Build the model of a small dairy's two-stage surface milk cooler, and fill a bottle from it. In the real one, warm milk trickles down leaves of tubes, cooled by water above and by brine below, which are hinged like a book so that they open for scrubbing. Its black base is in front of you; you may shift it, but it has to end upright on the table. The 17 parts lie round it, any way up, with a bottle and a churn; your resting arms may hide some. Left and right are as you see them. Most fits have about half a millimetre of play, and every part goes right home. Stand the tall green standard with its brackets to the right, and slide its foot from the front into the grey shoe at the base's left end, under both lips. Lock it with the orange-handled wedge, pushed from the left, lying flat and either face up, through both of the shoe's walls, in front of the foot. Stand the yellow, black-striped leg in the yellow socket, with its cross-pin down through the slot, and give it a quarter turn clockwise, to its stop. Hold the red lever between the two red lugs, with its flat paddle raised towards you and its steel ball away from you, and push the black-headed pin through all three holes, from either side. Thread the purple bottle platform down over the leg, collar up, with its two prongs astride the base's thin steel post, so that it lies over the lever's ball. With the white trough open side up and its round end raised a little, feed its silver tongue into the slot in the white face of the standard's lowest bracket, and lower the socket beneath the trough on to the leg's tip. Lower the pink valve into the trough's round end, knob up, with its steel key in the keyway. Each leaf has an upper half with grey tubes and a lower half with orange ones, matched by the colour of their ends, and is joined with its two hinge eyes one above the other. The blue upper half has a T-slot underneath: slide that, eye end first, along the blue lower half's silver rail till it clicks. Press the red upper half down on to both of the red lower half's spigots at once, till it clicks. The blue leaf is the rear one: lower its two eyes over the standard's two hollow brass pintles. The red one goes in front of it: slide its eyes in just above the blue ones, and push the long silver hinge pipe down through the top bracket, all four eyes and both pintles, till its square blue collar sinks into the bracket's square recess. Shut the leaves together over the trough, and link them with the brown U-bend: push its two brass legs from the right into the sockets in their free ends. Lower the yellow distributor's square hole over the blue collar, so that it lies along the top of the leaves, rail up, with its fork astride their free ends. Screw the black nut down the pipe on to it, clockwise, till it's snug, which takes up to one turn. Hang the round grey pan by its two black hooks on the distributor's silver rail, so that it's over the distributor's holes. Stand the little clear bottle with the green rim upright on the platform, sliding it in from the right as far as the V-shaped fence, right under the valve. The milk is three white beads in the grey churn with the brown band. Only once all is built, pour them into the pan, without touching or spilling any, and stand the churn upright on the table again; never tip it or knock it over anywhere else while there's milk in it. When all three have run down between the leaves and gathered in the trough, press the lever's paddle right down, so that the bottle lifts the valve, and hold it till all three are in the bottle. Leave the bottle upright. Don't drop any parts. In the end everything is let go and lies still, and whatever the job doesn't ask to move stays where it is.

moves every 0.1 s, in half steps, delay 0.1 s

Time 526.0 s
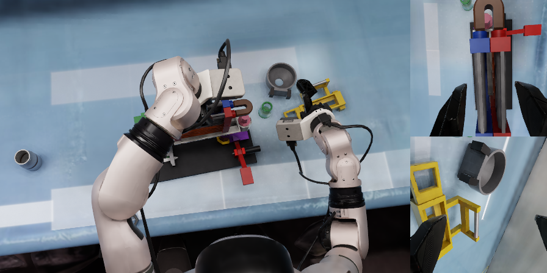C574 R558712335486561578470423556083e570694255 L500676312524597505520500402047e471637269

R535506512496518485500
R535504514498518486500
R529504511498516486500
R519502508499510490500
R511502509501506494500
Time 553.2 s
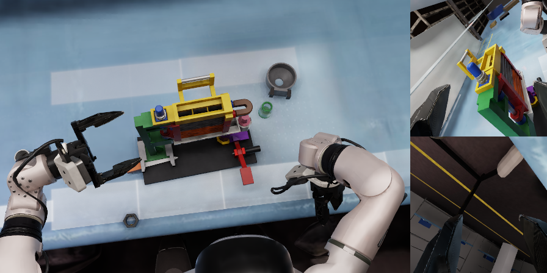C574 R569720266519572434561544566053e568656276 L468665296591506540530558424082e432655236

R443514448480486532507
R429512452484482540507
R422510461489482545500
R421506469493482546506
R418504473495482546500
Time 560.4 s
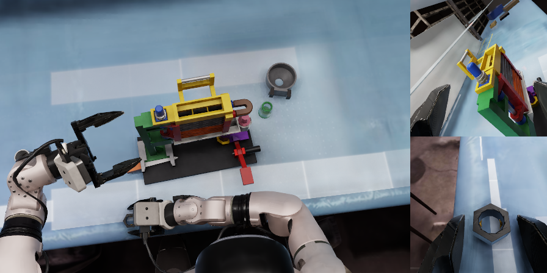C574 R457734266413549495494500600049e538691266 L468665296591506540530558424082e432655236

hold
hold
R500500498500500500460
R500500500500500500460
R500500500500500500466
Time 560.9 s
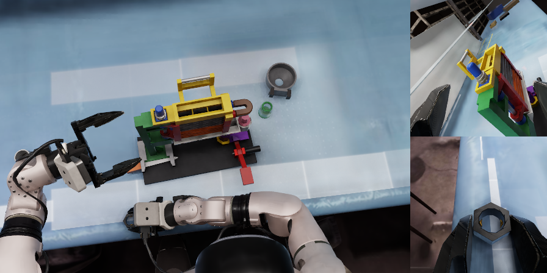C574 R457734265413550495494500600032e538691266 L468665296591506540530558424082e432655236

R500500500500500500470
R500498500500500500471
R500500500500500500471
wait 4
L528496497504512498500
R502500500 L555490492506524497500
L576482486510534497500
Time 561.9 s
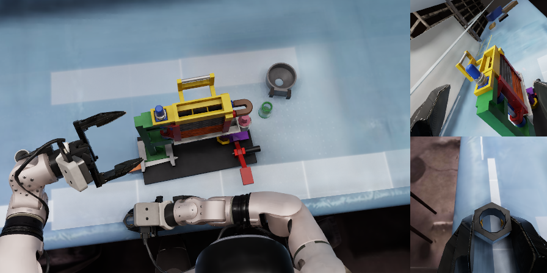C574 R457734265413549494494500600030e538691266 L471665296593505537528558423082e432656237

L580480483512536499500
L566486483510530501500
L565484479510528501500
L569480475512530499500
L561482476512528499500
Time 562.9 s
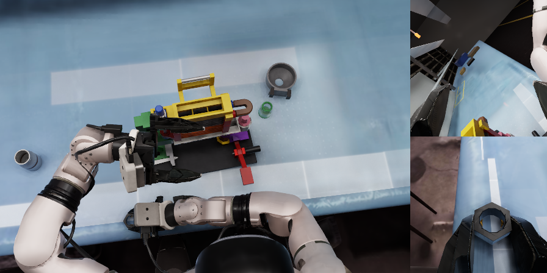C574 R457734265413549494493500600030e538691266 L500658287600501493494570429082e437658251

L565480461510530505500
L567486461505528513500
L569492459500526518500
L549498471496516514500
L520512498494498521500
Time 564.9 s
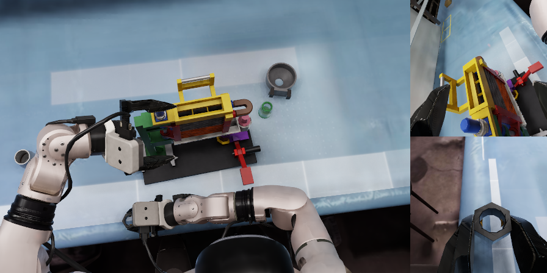C574 R458726266414550494493499600030e540688270 L485659297586544525497554416082e434648241

R504426517498506504490 L440496512497474508500
R507422525498508504490 L439494507499474508500
R511416531500508504490 L433492507497470508500
R506442521500506502490 L457494505498482504500
R506440523500506502490 L467496504498486502500
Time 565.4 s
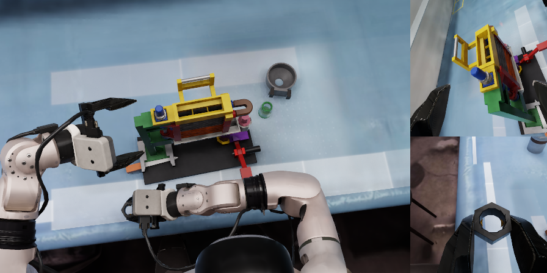C574 R460712270413550497497499600030e544681275 L471658298577549541512552415082e433647234

R509432531500510502490 L467496504500486502500
R512418538500510504490 L460496502500482504500
R507442527498508504490 L472496503500488504500
R509442529500508504490 L488498503
R512434538500510504490 L498498504
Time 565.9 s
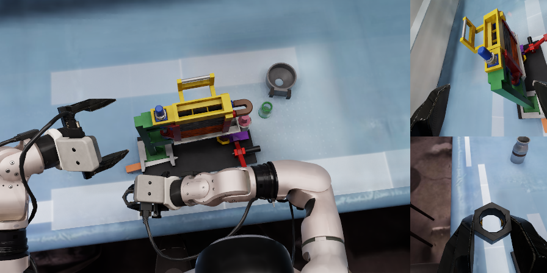C574 R462700275413550501501500600031e546675278 L464658298571551548520551416082e433646231

R517420544502512504490
R511442531500508504490
R511442531500510504490
R514434540500512504490
R521420551500514504490
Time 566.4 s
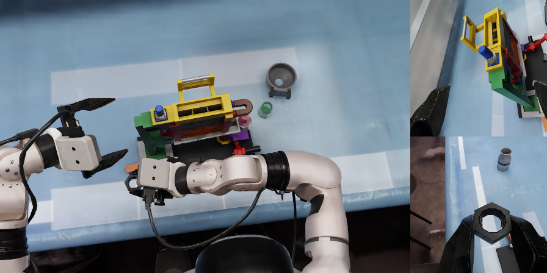C574 R466688281413549506507500600031e548668280 L464658299571551548520551416082e433646231

R512442536500510504490
R512442536500510504490
R516434542500512504490
R521422551500514504490
R523422551498514504490
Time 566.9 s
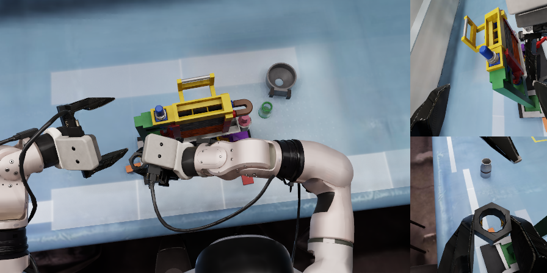C574 R469676289414549514515499599031e550659281 L464658299571551548520552417082e433646232

R524424553497514506490
R524424553499514506490e500466498
R524430553499516506490e498470498
R522436553502514504490
R523446549502514504490
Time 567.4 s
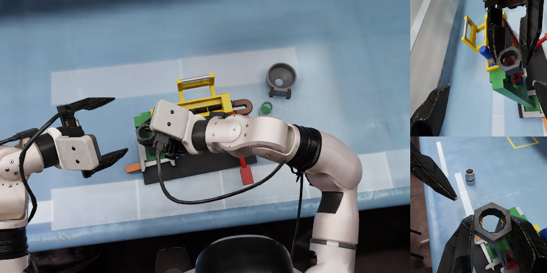C574 R474663299415549520523500597031e551652281 L464658299571551548520552417082e433646232

R516462536502510504490
R515472530500510504490
R515474530502510504490
R515472532502510504490
R513476528502508504490
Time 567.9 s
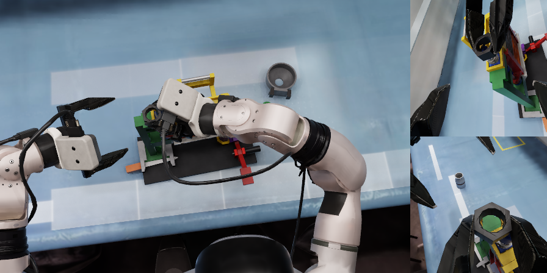C574 R477659305416549525529501596031e552648280 L464658299571551548520552417082e433646232

R510486521502506502490
R508496517502504502490
R505502513
R504504515504506504490
R505500513504504504490
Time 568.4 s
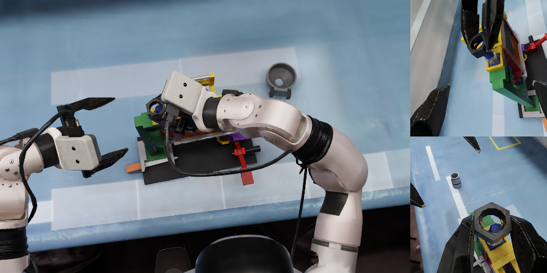C574 R478660308417549526531501595031e552648280 L464658299571551548520552417082e433646232

R503492510504504504490
R503490510
R503488508
R503488508
R503488508
R503488508
R501488508
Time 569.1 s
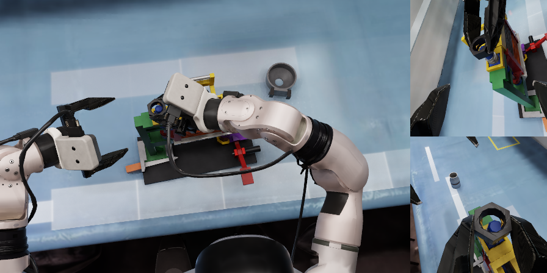C574 R479661308416548527531501595031e553649280 L464658299571551548520552417082e433646232

R502490504
R500490502
R498494500
hold
hold
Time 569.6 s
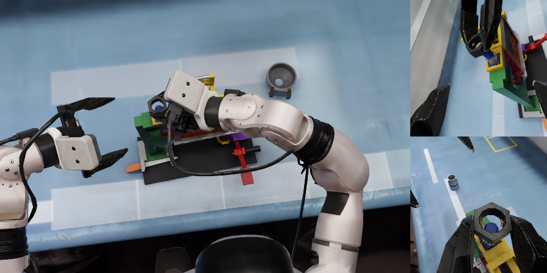C574 R479659309416547528532500595031e553649280 L464658299571551548520552417082e433646232

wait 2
R500510500
R500518500
R500526500
R502528500500500496490
R502522500
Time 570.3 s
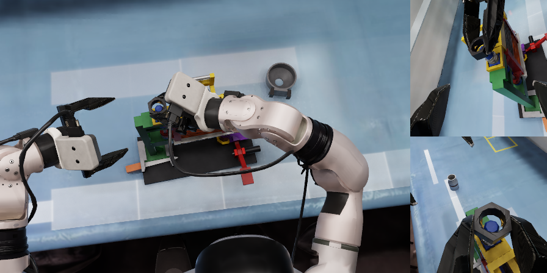C574 R479661309416546528532501595031e554651280 L464658299571551548520552417082e433646232

R502522500
R502524500
R502520500
R500518500
R502518500
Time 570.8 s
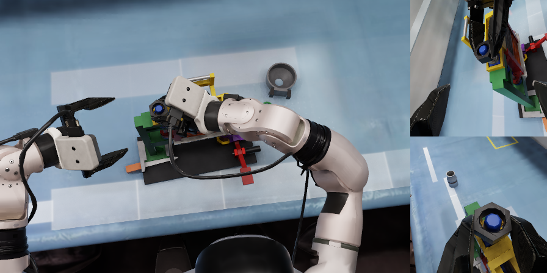C574 R479664309416547528532500595031e554653280 L464658299571551548520552417082e433646232

R502520500
R500520498
R502516500
R502512500
R502510500
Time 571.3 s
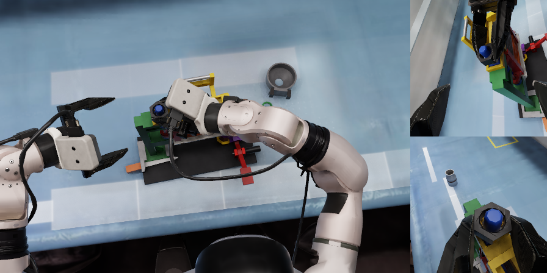C574 R479666309416547528532500595031e554654280 L464658299571551548520552417082e433646232

R502510500
R502510500
R502510500
R502510500
R502508498
R502504498
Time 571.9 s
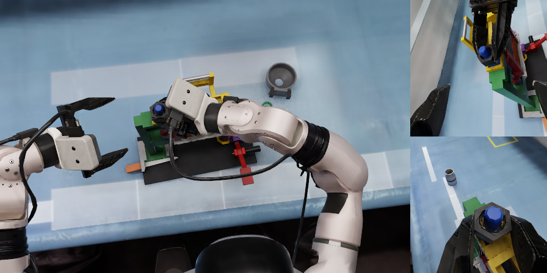C574 R479668309417547528532500595031e555654280 L464658299571551548520552417082e433646232

R498496500
R498496500
R500496500
R500496500
R500496500
hold
hold
R500500500
R500504500
R498504498
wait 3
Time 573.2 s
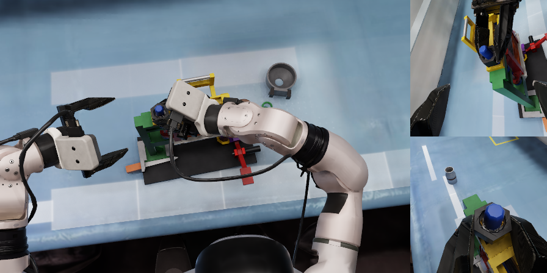C574 R479668309417548528532500595031e555655280 L464658299571551548520552417082e433646232

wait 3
R500502500500512500490
R500500500500522498490
R502502498498528498490
R502502498496530498490
R502502498498528500490
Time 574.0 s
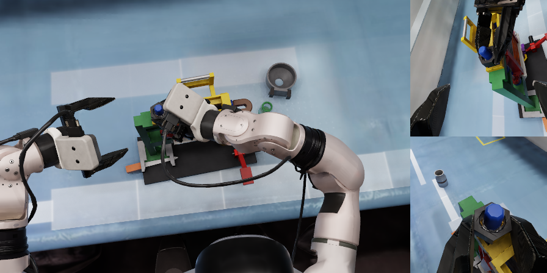C574 R479668309422548540545499589031e554656281 L464658299571551548520552417082e433646232

R502502498498524500490
R500500498498514500490e486518502
Re488514501
hold
hold
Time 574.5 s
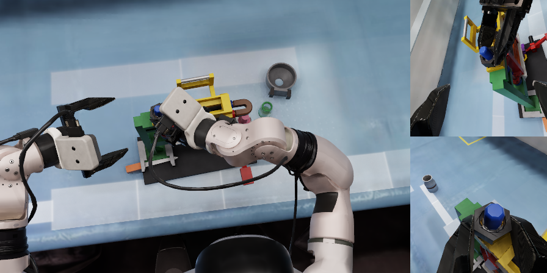C574 R479668309427548549556500583031e551659281 L464658299571551548520552417082e433646232

hold
hold
R500500500500500500518
R500500500500500500518
R500500500500500500515
hold
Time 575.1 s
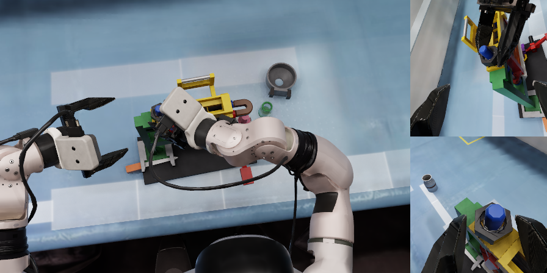C574 R479668309428548549556500583046e551659281 L464658299571551548520552417082e433646232

hold
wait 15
R500480500
R500458500
R498446496
R500448498
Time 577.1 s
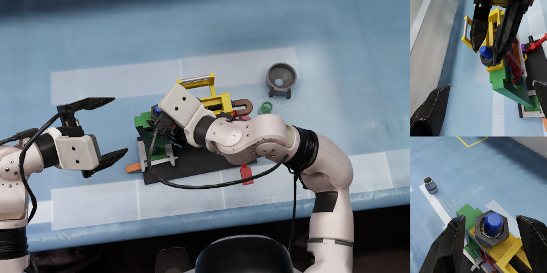C574 R479664309427548549556499583047e550657281 L464658299571551548520552417082e433646232

R502470498e486488500
R504488500e488502501
R504498500
R506498505
hold
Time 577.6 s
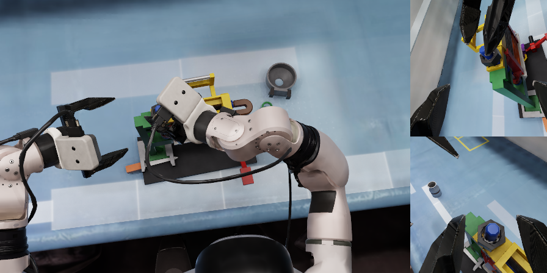C574 R479659309427548549556500583047e548654281 L464658299571551548520552417082e433646232

hold
hold
R494482495496494514500 L506488517500502514500
R491466489495490528500 L514474536503504528500
R493448489494488540500 L513470544504502541500
R499438492495488544500 L504476541503496545500
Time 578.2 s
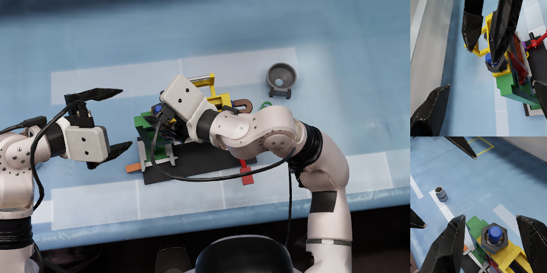C574 R478656308422543545553507585047e549656281 L468654302568557546511555417082e434645237

R512438501497492546500e508538499 L501484532501496544500
R523442511497496546500e508544497 L499490526501496546500
R541460529498504540505 L496496518499494544494
R556478544496514534505 L495502511497494542494
R546488537497514526500 L493506507497494532500
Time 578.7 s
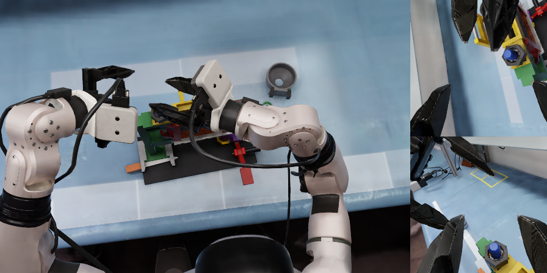C574 R483648311411519542546528584050e553664280 L470649308546575548491558419079e439640247

R545500533498514518507 L494506503499496528495
R550510536498516514507 L496506502499496528495
R558520545496520514500e520538484 L500504502499496532500
R535510526499514510500e507526489 L500504502497498524500
R538514524499514506506 L496506502500496522500
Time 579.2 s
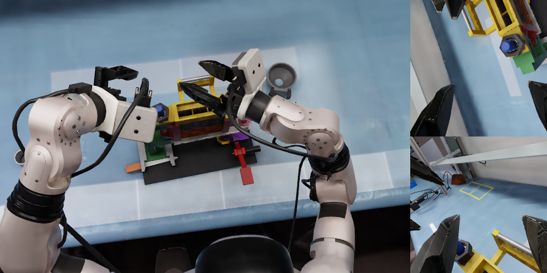C574 R495651321416510554553538576058e559673277 L471649308529583548480554418072e442636249

R546526525498516502506 L496506500499496526500e513476495
R557536532496520504500 L498504500499496532500e517470496
R536518520500514504500 L498508500498498522500
R536520516500512502507 L496516500496496522492
R546528517500514500507 L496508498497496526492
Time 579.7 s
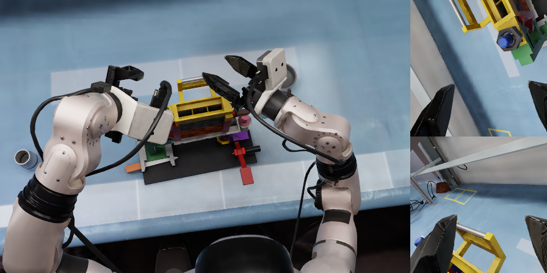C574 R505658328424510564562543566065e563678273 L471649308514586549472551418071e445632249

R558540520498520500500 L494504499499496530500
R537520512500512500500 L494504499500496522500
R538518506500510498506 L494504499500496522500e515476494
R550528505500512496506 L496502500501496526500e521472492
R562542507498516496500 L498508498499496530500
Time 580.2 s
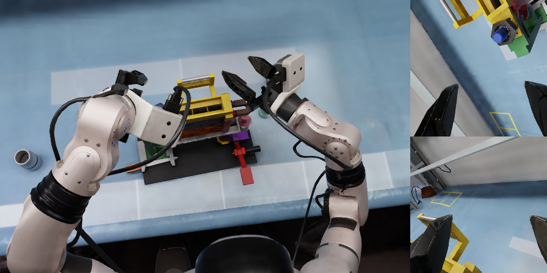C574 R516666331432514572570544557074e567682269 L471649307499587549465546418065e448629250

R538522504502510498500 L494514499496496522500
R539518496505508494506 L494508499498496522492
R549526491503508490506 L494504499501498526492
R562538489501508488500 L496504500501498532500e527472493
R537520490503504492500 L494502499502498522500e523474488
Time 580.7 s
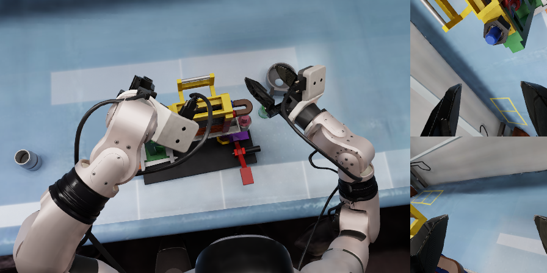C574 R529675332441519579577542548080e573685262 L472650307483586548457538418058e452625250

R534520480503498488500 L494508499500496522500
R540524466504494482500 L494516499497496524500
R551534459502492478500 L496510500499498530500
R540532448501484474500 L496508500502500536492
R533530439497480472500 L500510500504502541492e543474495
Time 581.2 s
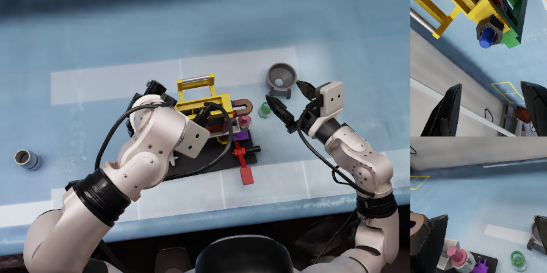C574 R540684326443527578581532549081e580685253 L474652306469582548450529418056e458620249

R519520452498482478500 L498508500503500530500e539476490
R511518455496482481500 L498520500501502530500
R511518457494482481500 L500532500499504532500
R508514467496486485500 L500522502501506526500
R500506482499492494500 L500518504503508525500
